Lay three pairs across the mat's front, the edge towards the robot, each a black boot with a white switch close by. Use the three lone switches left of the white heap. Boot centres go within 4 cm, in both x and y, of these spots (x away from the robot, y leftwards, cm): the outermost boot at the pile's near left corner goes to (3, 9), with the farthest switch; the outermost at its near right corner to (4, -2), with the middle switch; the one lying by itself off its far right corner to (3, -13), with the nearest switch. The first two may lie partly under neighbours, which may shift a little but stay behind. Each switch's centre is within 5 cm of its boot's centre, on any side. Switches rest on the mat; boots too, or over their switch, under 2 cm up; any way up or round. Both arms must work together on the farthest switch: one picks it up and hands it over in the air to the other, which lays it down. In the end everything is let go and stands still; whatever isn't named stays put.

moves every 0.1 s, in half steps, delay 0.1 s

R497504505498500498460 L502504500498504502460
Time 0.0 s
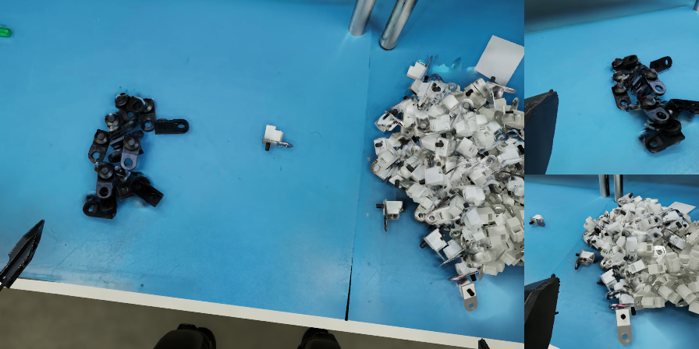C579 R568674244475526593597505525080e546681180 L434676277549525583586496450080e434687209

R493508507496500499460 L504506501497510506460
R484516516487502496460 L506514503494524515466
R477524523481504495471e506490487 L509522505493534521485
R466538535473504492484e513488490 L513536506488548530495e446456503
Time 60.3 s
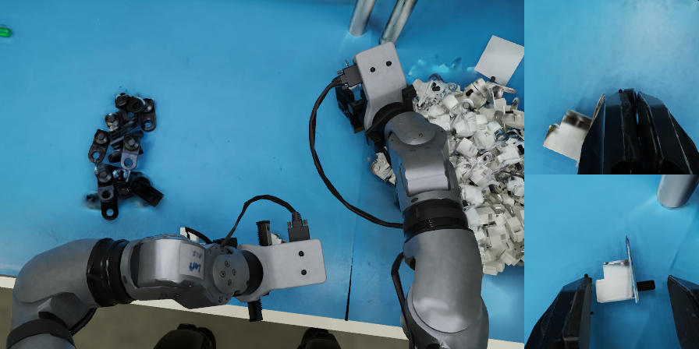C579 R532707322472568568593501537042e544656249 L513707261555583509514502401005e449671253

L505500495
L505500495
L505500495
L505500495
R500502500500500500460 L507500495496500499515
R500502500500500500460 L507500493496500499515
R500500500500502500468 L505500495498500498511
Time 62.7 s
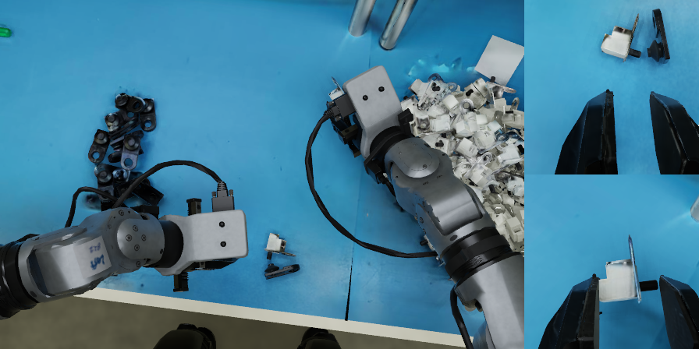C579 R523696310457560568585501553033e560650240 L492693267563577501506497400019e426655247

R436464460518478514490 L448454560505518479500
R447472467514472512490 L458460564503518481500
R453476468510466513490 L463466566504516483500
R444480457510450515490 L470472563504512487500
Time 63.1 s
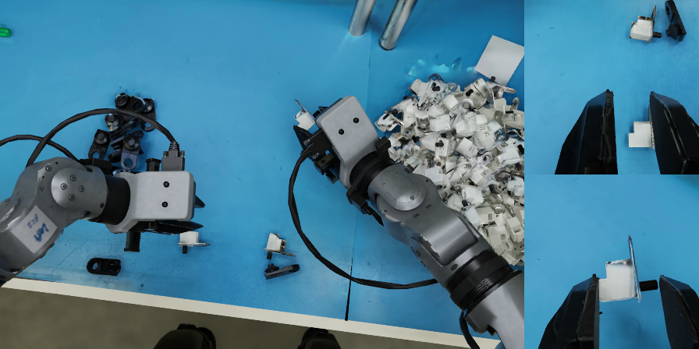C579 R514692304442551564575501567033e563651237 L484686277572570494494498400019e423651243

R432486445508438515490 L475480554503510490500
R427490439508436515490e490530501 L480484543501508492500
R425492438508436515490e483534506 L483486537501506492500
R434488447510446515490 L486488528501504496500
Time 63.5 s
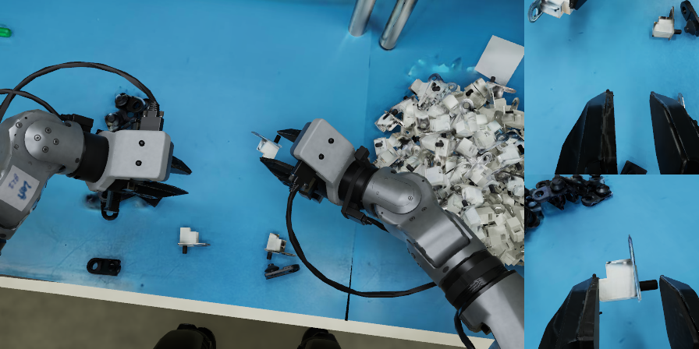C579 R501692293418544537543505590033e561654238 L481684285575566490489498401019e425653246

R444482457512452512490 L491490519
R457488466508464511490 L495492511
R466492472505470509490 L497494506
R475490481503480508490 L501494504
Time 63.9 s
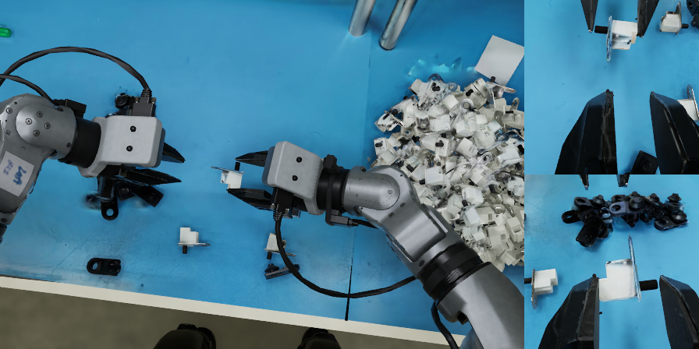C579 R492691286409538516519503598033e558657240 L479684287574566490488498401019e426653248

R482490488503486506490 L501492504
R491490495503494506490 L501492504
R496490499 L501492504
R496490501 L501492504
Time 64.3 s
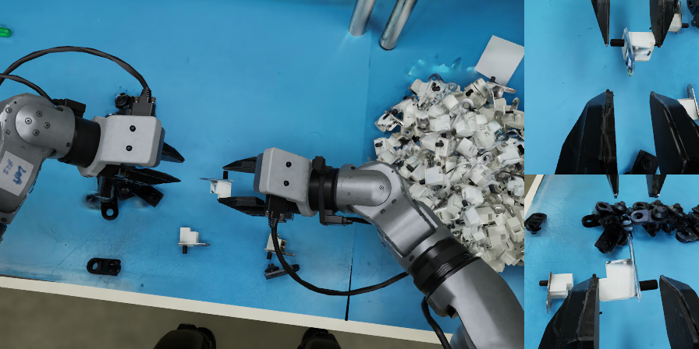C579 R490690284408537511512501599033e556658241 L479684287574566490488498401019e427653248

R498492500 L501492504
R498492500 L501494504
R498492500 L501494504
R498492500 L501494504
R498492500 L501494504
R498492500 L501494504
R498492500 L502494502
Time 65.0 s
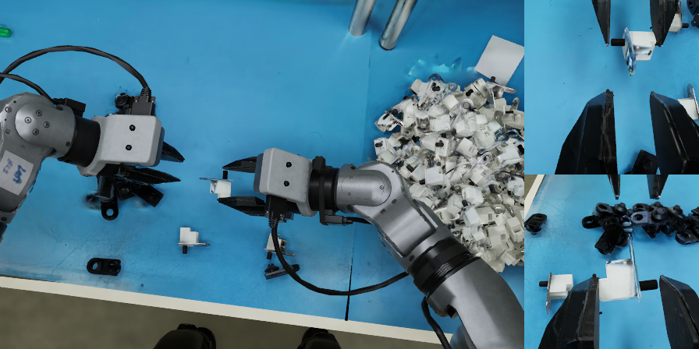C579 R490690284408536511512501599033e556658241 L479684287575566490488498401019e427653248

R498492500 L502494502
R498494500 L502494502
R498496502 L502494502
L502494502
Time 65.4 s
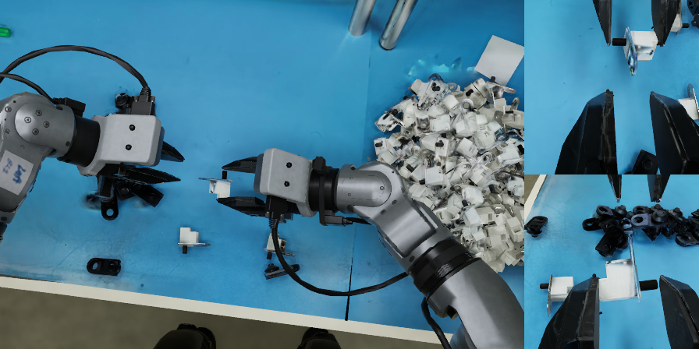C579 R490690284407535511512501599033e556658241 L479684287575566490488498401019e427653248

L500494502
L500494502
L500494502
L500494502
L500494502
L500496502
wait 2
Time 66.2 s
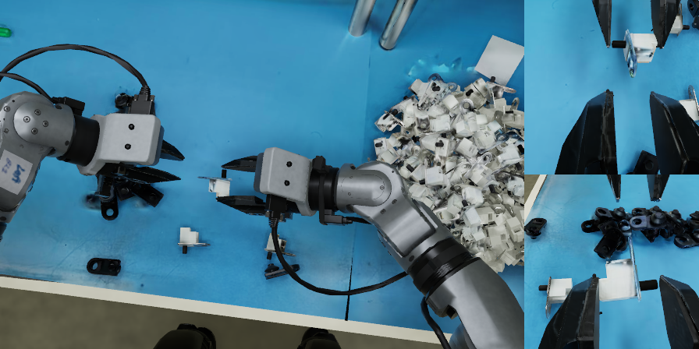C579 R490690284407535511512501599033e556658241 L479683287575565490488499401019e426653248

hold
L510504497500492498500
L519510493500486498500
L535520487500484498500
L543526488500486498500
L535524491498492498500
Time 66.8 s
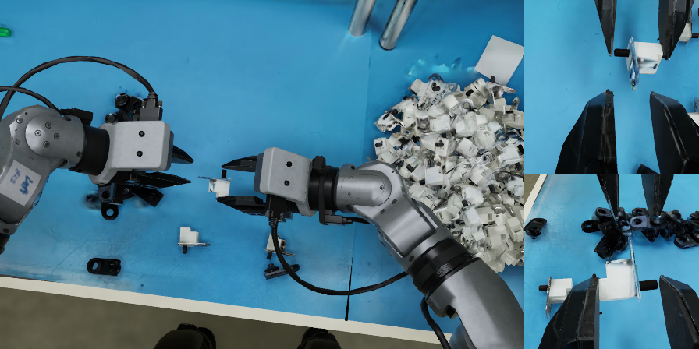C579 R490690284407535511512501599033e556658241 L484686286576565497496500400019e426654247

L525518492
L512512496
L505510495
L503508494
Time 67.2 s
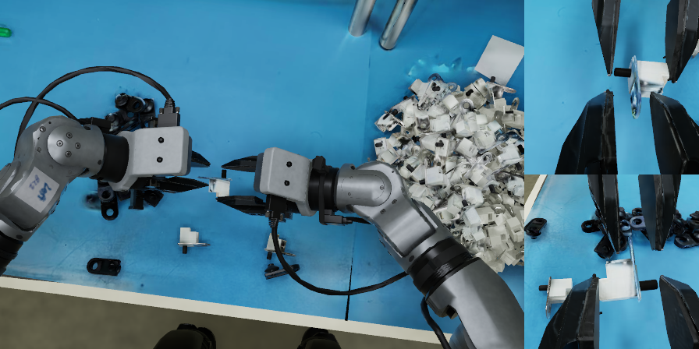C579 R490690284407535511512501599033e556658241 L487687286576564498498500400019e427655247

L501506496
L501506496
L501506496
L501506496
L501506496
L501506496
L499504496
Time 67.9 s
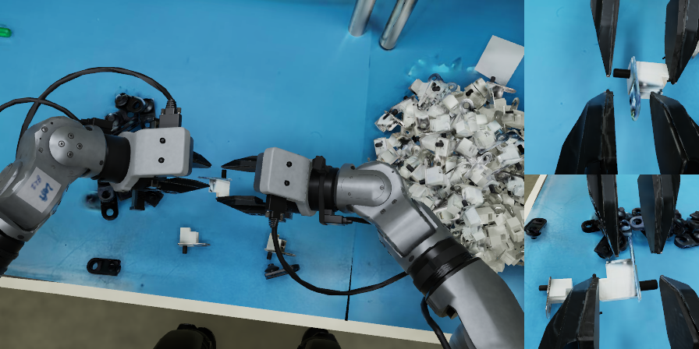C579 R490690284407535511512501599033e556658241 L487688286576565498497500400019e427656247

L499504496
hold
hold
hold
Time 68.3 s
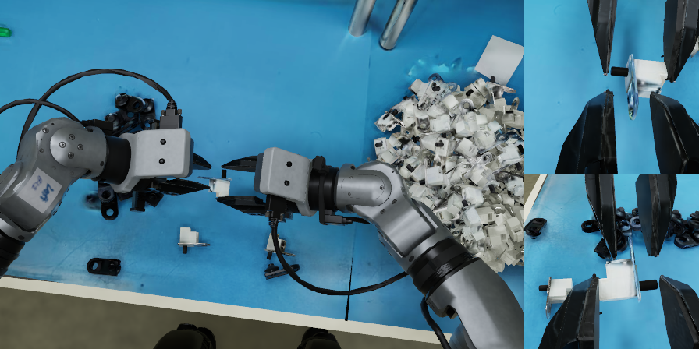C579 R490690284407535511512501599033e556658241 L487688286576565497498499400019e427656247

hold
L500500500500500500481
L500500500500498502481
L500500500500498502494
hold
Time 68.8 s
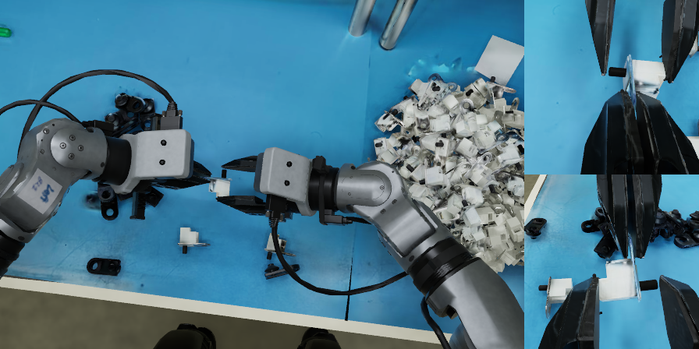C579 R490690284407535511512501599033e556658241 L487688285576565498498499400003e427656247

hold
hold
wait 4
R500498500500500500514
R500498500500500500512
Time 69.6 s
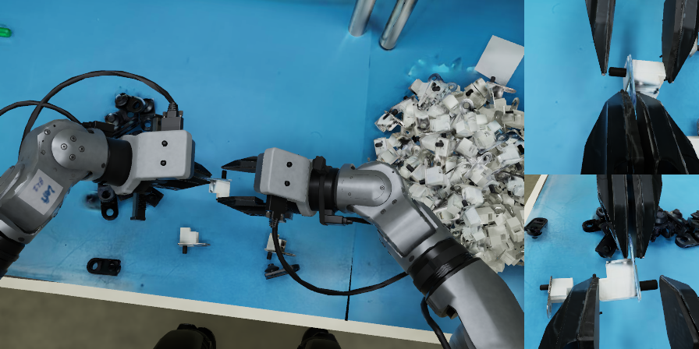C579 R490690284407535511512501599034e556658241 L487688285576565498498499400003e427656247

R500500500500500500510
hold
hold
hold
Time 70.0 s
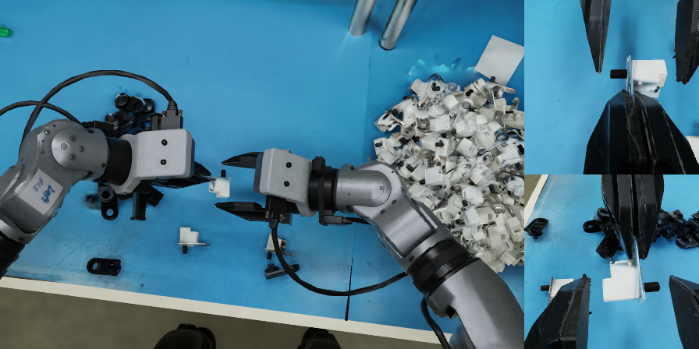C579 R489690284407535511512501599044e556658241 L487688286576565498499499400002e427655247

hold
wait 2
R510494499 L494494501
R518490498 L488490502
R521486491500502498500 L469482498502502498499
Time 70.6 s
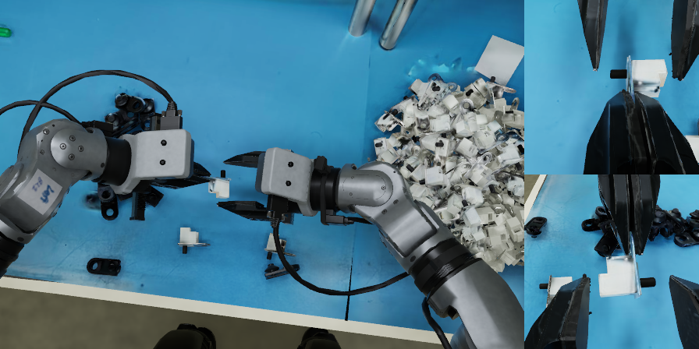C579 R491689284407536512513501599044e557657240 L486688285575566498498499400002e426655246

R518486487497502496500 L455476494
R506492485494512489500 L437486484499504494499
R496498484491522479500 L430498475499506492499
R485506478488528471500 L417510469501506490499
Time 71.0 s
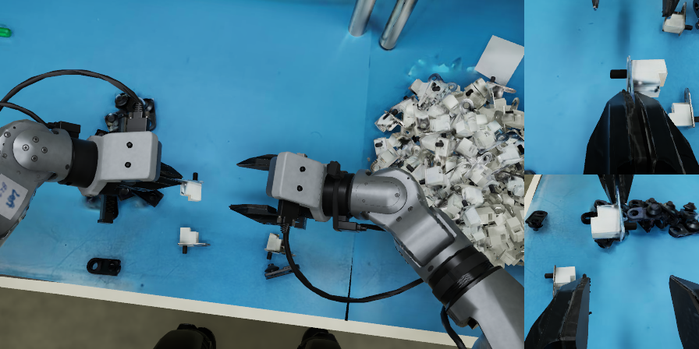C579 R494687283411542518519500598044e561654239 L475686283576565496496498400002e421652241

R478516473486530470500 L408514464503508490499
R478520475488526471500 L414524465503506492499
R483520480488522475500 L421530469505502495499
R474526487489520477500 L435536471504498497499
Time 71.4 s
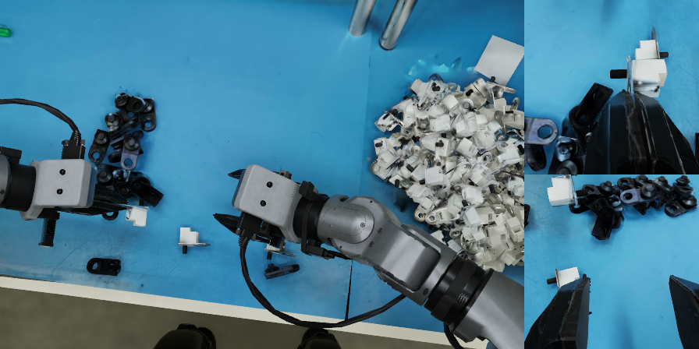C579 R490689280423557529535500594044e560650241 L460692276578562493493498400002e417651234

R462530489487520478500 L446540473504496499499
R451538493484520474500 L463542483
R449544497482522472500 L472542488502496500499
R456542502484522474500e424522533 L481544493
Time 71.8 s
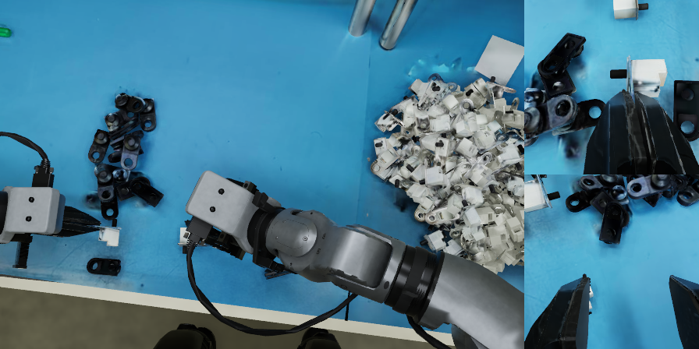C579 R479693278434568532544501590044e551650246 L453698272579561495494500400001e416653230

R471538506487520476500e432520522 L484546490
R483522508492516483500 L489536493
R493516509494510489500 L489528493
R499506506497506494500 L491518493
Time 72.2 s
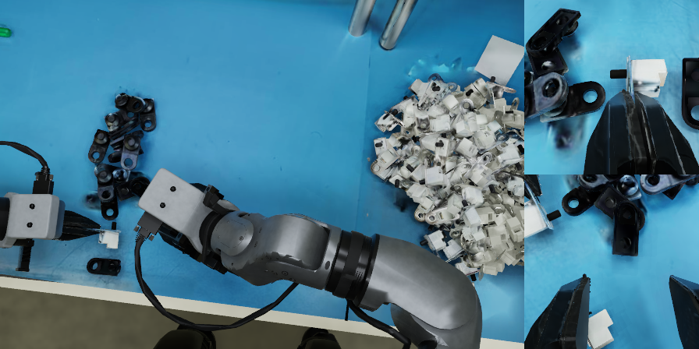C579 R474699279445577533552501585044e541653250 L452704272579561496495501400001e417657231

L493512493
L495508493
L495508493
L495508493
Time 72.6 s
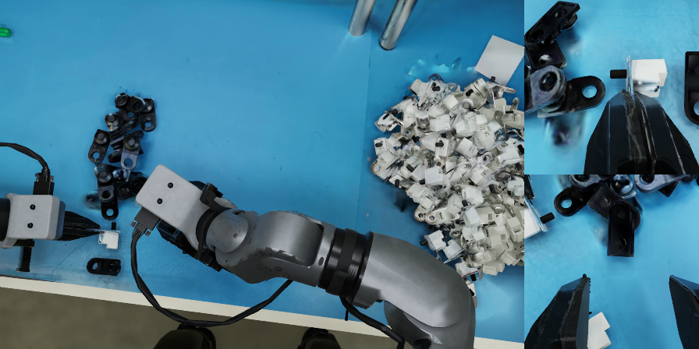C579 R474699279446578533553500585044e540653251 L452704272579561496495501400001e417657231

L493508493
L493508493
L493508493
L493508493
L493508493
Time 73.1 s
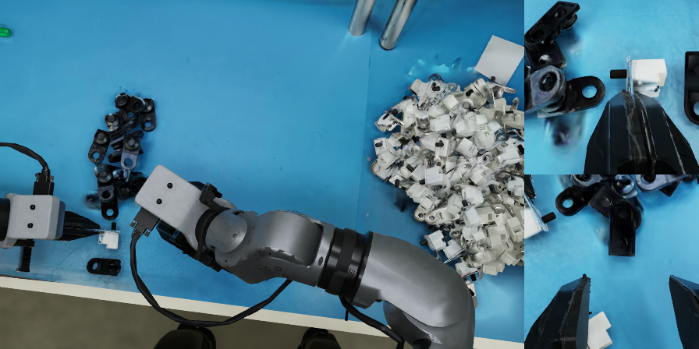C579 R474699279446578533553501585044e540653251 L451704272579561496495500400001e417657231

L495506495
L498504498
L498504498
L497504496
L498504498
L498504498
L496504499
L498504498
L498504498
L498504498
L497504496
L497504496
L498502498
L498504498
L498504498
R494506503500500500490 L498504498498498502521
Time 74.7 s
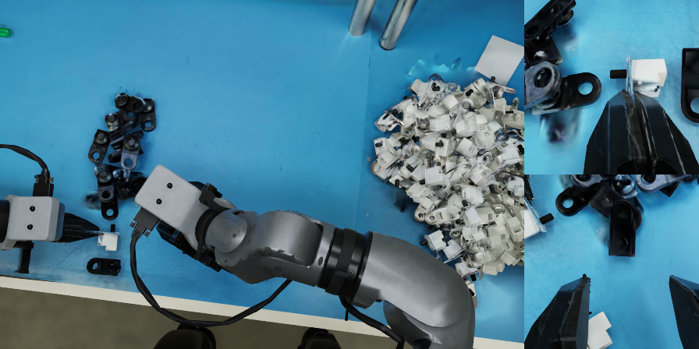C579 R474699279446578533553501585044e539653251 L451705271579561496495500400002e417657231

R488512504500502500490 L498506498498498502521
R481526511502504500494 L498504498498498502514
R476538517502506500500
R479542521 L494496497
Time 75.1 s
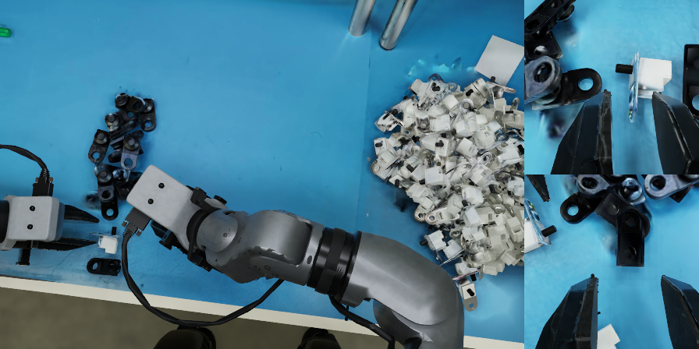C579 R470702280446578533554501584035e536654251 L451705271578562497496500400021e417657231

R485538522 L490488497
R492528517 L478472499
R496522513 L472460502
R501514506 L468456504502492498500
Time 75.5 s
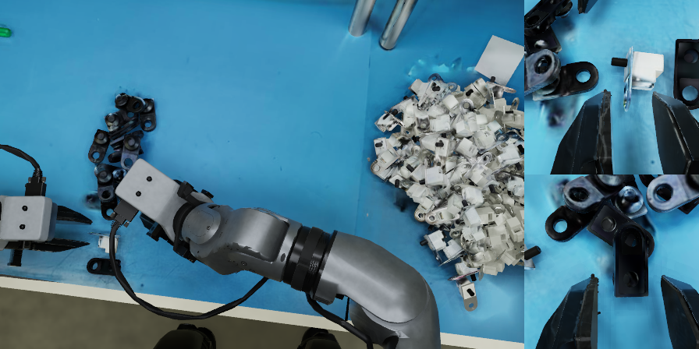C579 R467706283447577534555501583035e532657251 L448702271578563495495498400021e416654230

R502510502 L470458504502486498500
R502506500 L468450504500472498500
R502506500 L469442508502460498500
R502506500 L471442512502454498500
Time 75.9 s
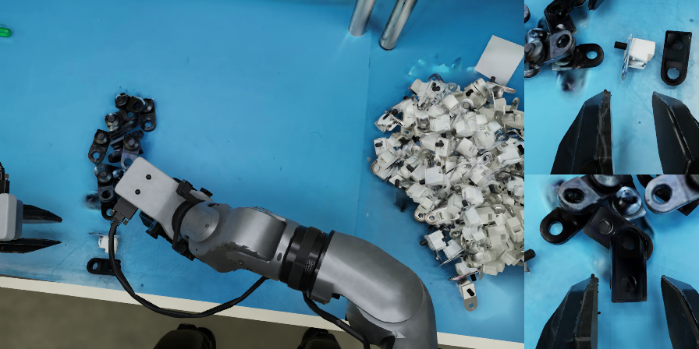C579 R467707283447577535556501583035e531657251 L439695270575566506511497401021e415645227

R502506500 L480442517503458495500
R502506500 L486452516505464495500
R502506498 L483464510503470495500
R502504498 L487478506501478496500
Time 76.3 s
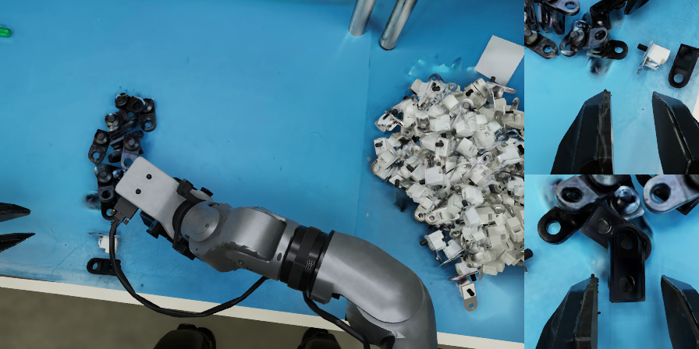C579 R467707283447578535556501583035e531657251 L436686272572565523531499405021e417632225

R502504498 L488486504500484498500
L492496501498490498500
L494500499498494500500
L494502499
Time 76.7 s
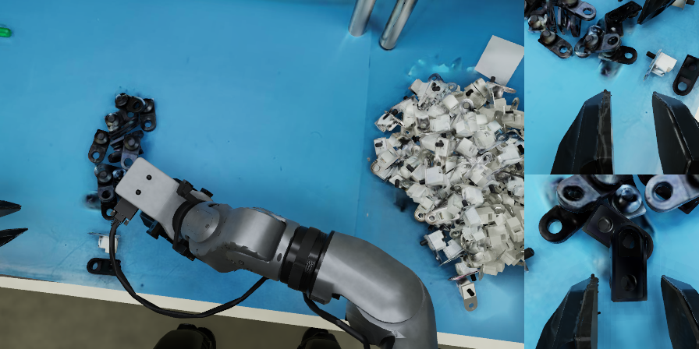C579 R467707283447578534555501583035e531657251 L435684273571564528537499407021e418628225

L494504499
L494502501
L494502501
L494502501
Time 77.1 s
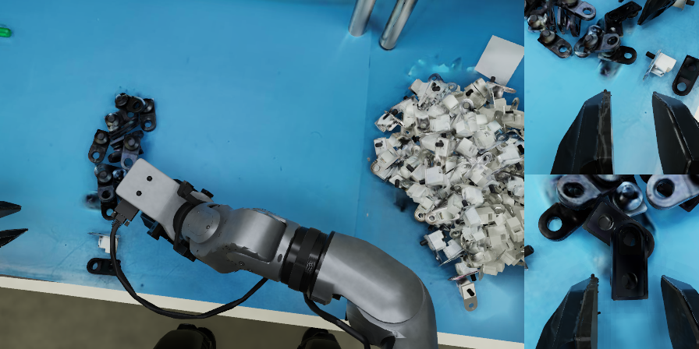C579 R467708283447578534555501583035e531657251 L435684273571564528537499407021e418628225

L494502501
L494502501
L494502501
L494502501
L496502501
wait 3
R500500500500500500466
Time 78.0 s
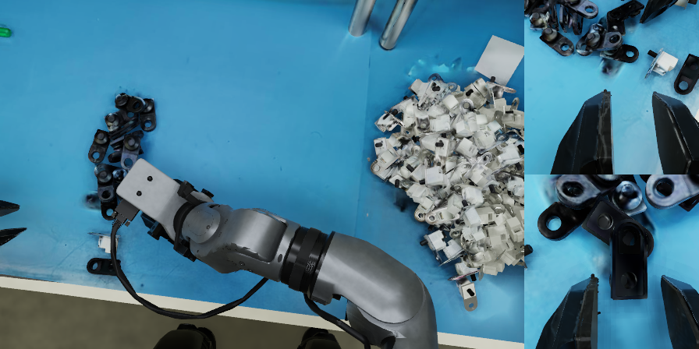C579 R467708283447578534555501583035e531657251 L435684273571565528538499407021e418628225

R500500500500500500466
R500500500500500500480
R500500500500500500483
R500500500500500500483
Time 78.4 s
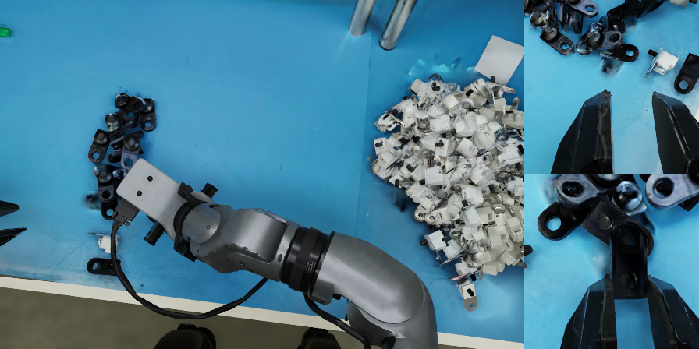C579 R467708283447578535555501583018e532657251 L435684273571565528538499407021e418628225

R498500500500500500483
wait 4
R504492497
R509484495
R519470477498496500490
R527458464498494500490
R534464439498482502490
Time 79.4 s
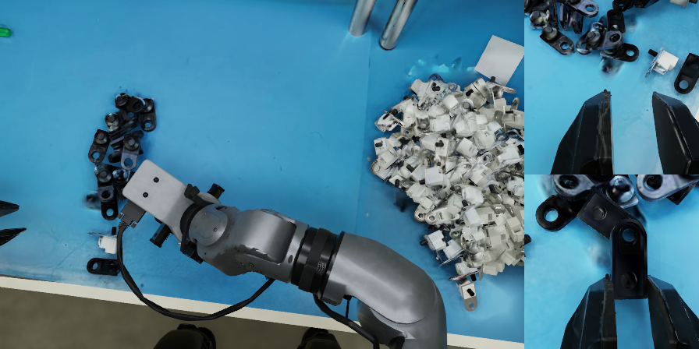C579 R472704281448578535555499584018e536656250 L435684273571565528538499407021e418628225

R535478416496472503490
R536490408496466503490
R533494407496466503490
R529504419498468500490
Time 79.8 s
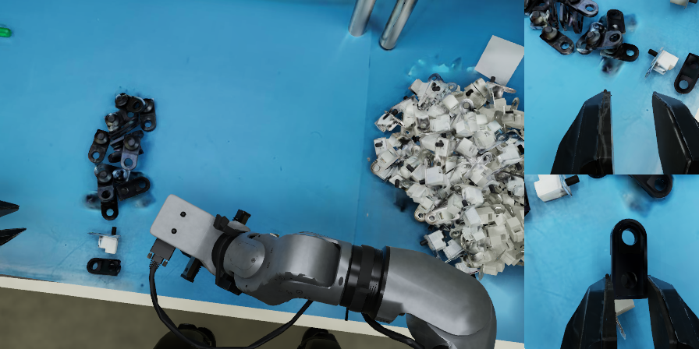C579 R479701268442578525541501591018e547655248 L435684273571565528538499407021e418628225

R525512432500470500490
R516524455500482500490e521524479
R509534475500492500490e513532480
R503528490
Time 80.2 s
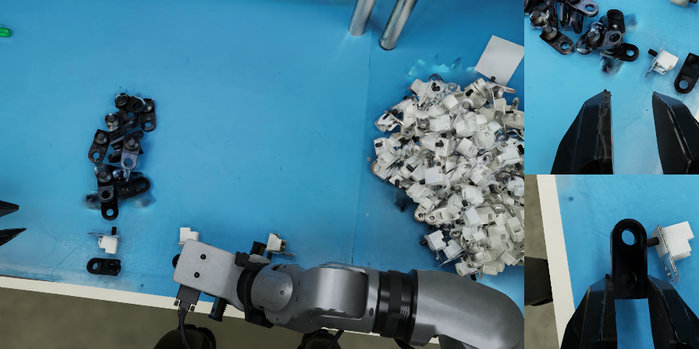C579 R483705259440578518530502595018e553656244 L435684273571565528538499407021e418628225

R502518500
R502512498
R500506498
R499502496
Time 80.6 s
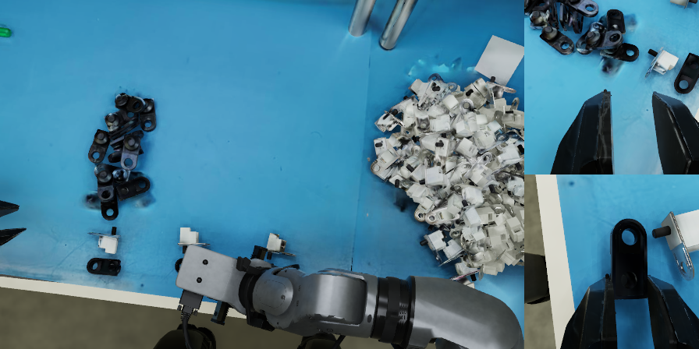C579 R483707259440578519530500595018e553659243 L435684273571565528538499407021e418628225

R499502496
R499502496
R499502496
R501502496
R501502496
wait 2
R500502498500500500514
R500502498500500500514
R500502498500500500511
hold
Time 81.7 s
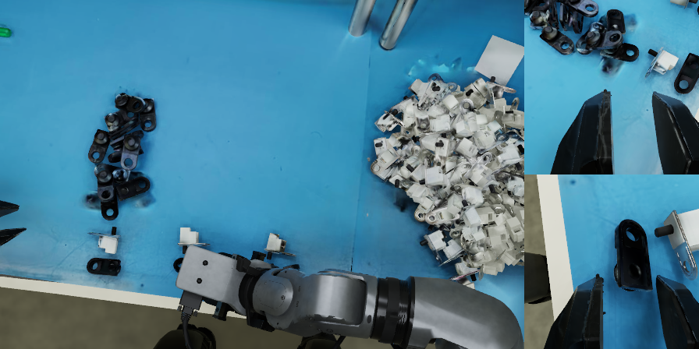C579 R483708259440578518530501595031e553659243 L435684273571565528538499408021e418628225

R506492497
R510482497
R527458494
R542438494498502502500
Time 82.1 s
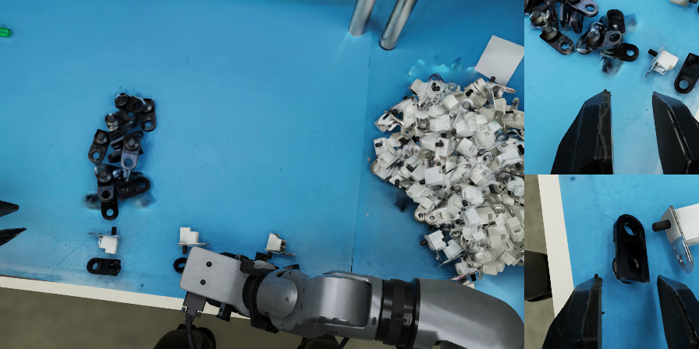C579 R486705259440578519530500595031e557656241 L435684273571565528538499408021e418628225

R569426505501514508500
R583424513502524514500
R588426520504530516500
R580428521504528518500
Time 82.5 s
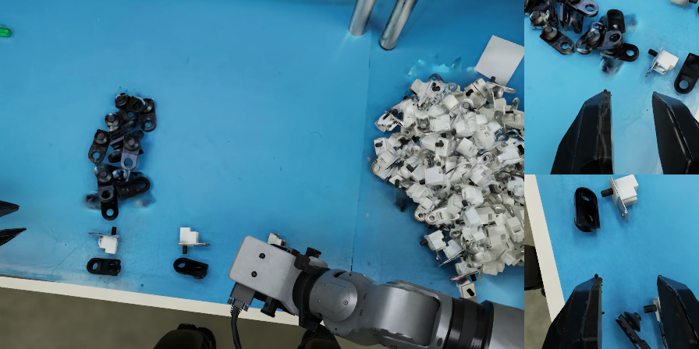C579 R502693262441575530544499590031e567647232 L435684273571565528538499408021e418628225

R568436521504522516500e538460424
R562444522504520514500e525466432
R547452520506516511500
R541458521505516509500
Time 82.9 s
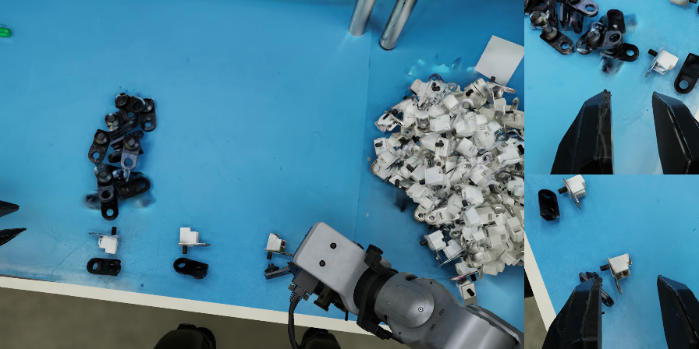C579 R515684265442571540556499583031e574640219 L435684273571565528538499408021e418628225

R526472515503510508500
R520482511501508506500
R511490509499506504500
R507494507
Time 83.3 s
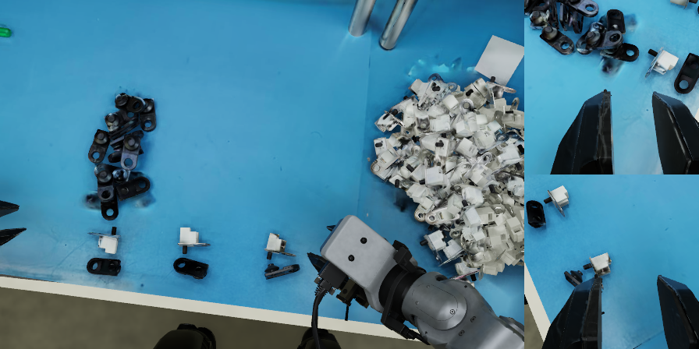C579 R518681267441568543559500581031e575636215 L435684273571565528538499408021e418628225

R505498503
R505498503
R505498503
R505498503
R505498503
R505498503
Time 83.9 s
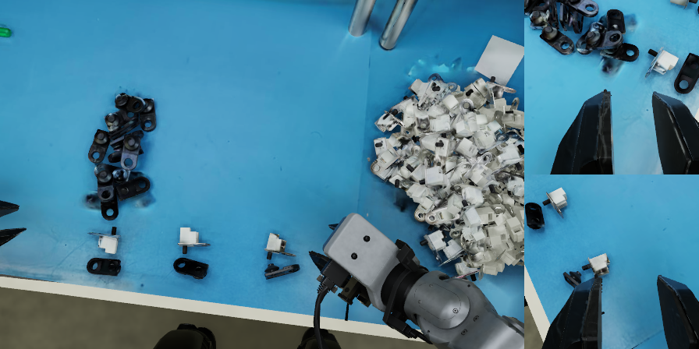C579 R518680267441568543559501580031e575636215 L435684273571565528538499408021e418628225

R505498503
R504500501
hold
hold
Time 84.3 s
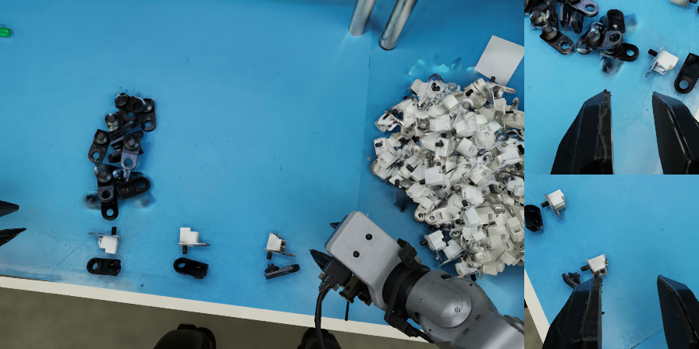C579 R518680267441568544560501580031e575636215 L435684273571565528538499408021e418628225

hold
hold
hold
hold
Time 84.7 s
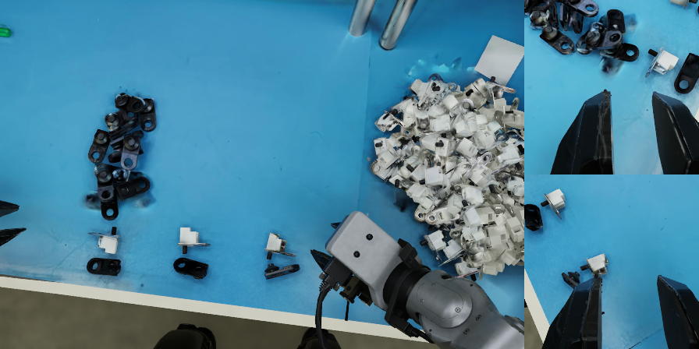C579 R518680267441568544560501580031e575636215 L435684273571565528538499408021e418628225

hold
hold
hold
hold
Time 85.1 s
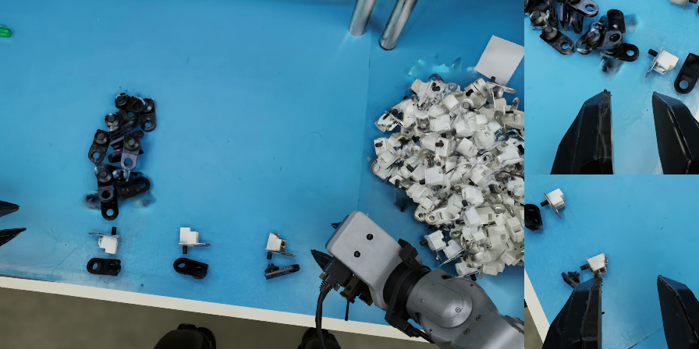C579 R519680267441568544560501580031e575636215 L435684273571565528538499408021e418628225

hold
hold
hold
hold
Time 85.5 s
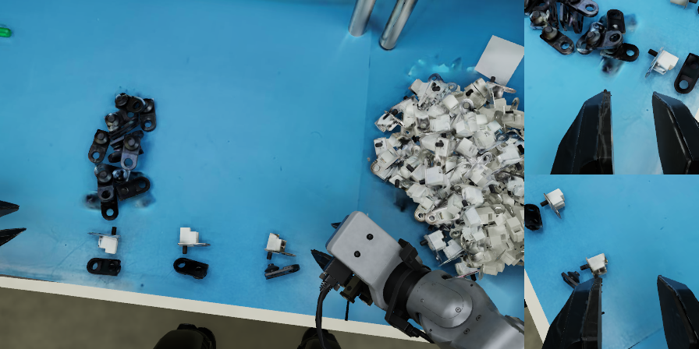C579 R519680267441568544560501580031e575636215 L435684273571565528538499408021e418628225

done
